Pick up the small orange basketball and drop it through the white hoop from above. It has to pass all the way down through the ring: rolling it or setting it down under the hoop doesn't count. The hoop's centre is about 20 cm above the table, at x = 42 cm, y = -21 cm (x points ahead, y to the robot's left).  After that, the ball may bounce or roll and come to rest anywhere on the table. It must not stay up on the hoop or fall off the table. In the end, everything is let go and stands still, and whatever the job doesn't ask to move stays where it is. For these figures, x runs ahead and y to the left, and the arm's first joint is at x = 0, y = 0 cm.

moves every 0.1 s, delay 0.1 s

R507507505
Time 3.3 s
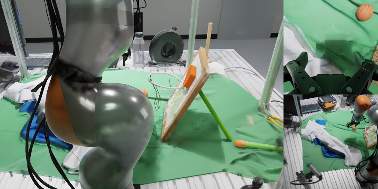C531 R469611490499600500400499497088e479487398

R514513510
R525523517
R532530522
R537535523
R538537523
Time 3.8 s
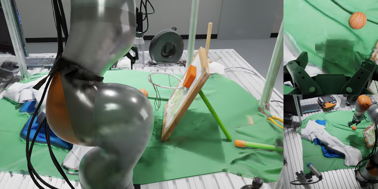C531 R480622500499600501400499496088e482491407

R537538523
R536539523
R533541521
R531543518
R521538510
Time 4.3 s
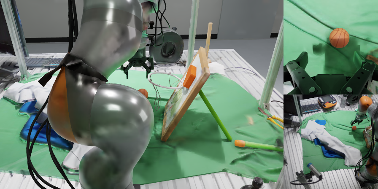C531 R495637510499600501400499496088e488500420

R512533504
R505518501
R503507499
R502501501
R502501500
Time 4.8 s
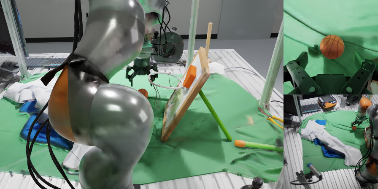C531 R499647513498600500400498497088e490506427

R502501500
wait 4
R500508499
R500515499
R500520497
R500520497
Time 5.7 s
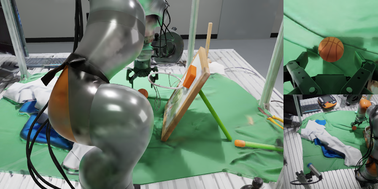C531 R500652513499600501400499497088e491508428

R500520497
R500520498
R500519498
R499518498
R499512498500500499460
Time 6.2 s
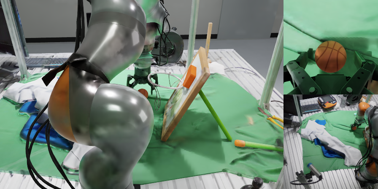C531 R500661513499600500400499497088e491511432

R499507498500500499460
R498503499499500500460
R499501499499500500460
R499501500500500500460
R499501499500500500460
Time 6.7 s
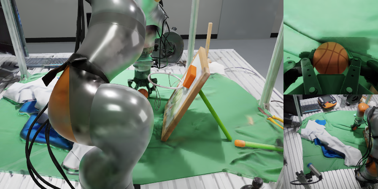C531 R500662512500600500400500497058e491512432

R499501499500500500460
R499488500
R499476500
R499456502
R499444503
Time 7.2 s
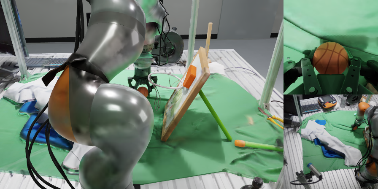C531 R500655511500600498400500497058e491509429

R498437505
R498436505
R499436505
R499436504
R503439493
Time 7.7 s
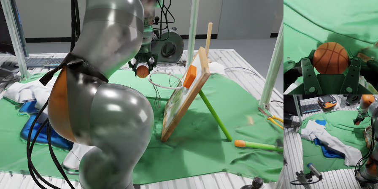C531 R500625511500600498400500497058e489499418

R506442484
R512453469
R516463458
R519476448
R520483446
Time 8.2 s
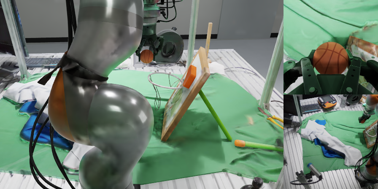C531 R506606494500600499400500496058e487489401

R520491446
R520495447
R516497456
R512497466
R506498483
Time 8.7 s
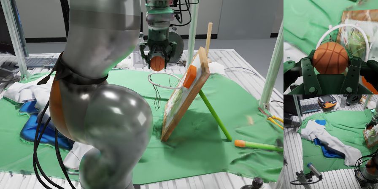C531 R514605472500600499400500496058e485483383

R501498495
R499499500
R498499500
R498499501
R498499501
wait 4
R500500500500500500529
R500499500500500500529
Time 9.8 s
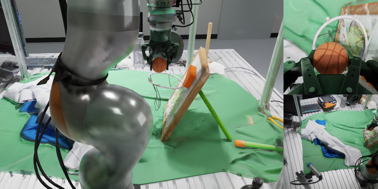C531 R515604469500600500400500497058e484482380

R500499500500500500529
R500499500500500500524
R499488500500500500511
R498477500
R493464501
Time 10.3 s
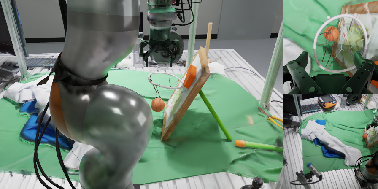C531 R515600469499600499400499497087e484481378

R488458501
R487461502
R487469502
R492483501
R498494501
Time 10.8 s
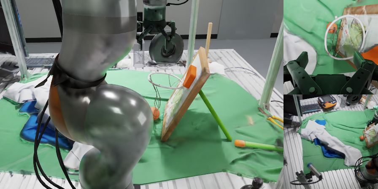C531 R509584469500600500400500497087e481481374

hold
hold
hold
hold
hold
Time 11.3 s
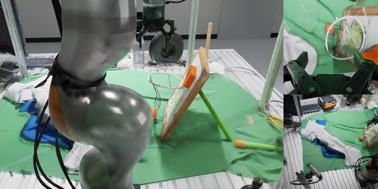C531 R509584469500600500400500497087e481481374

hold
hold
hold
hold
hold
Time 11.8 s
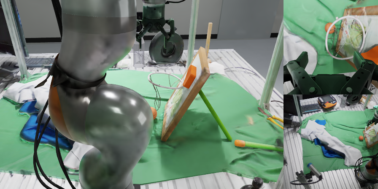C531 R509584469500600500400500497087e481481374

hold
hold
hold
hold
hold
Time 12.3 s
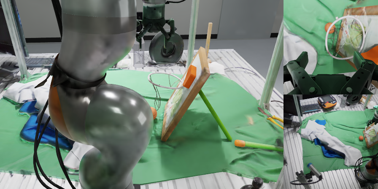C531 R509584469500600500400500497087e481481374

done
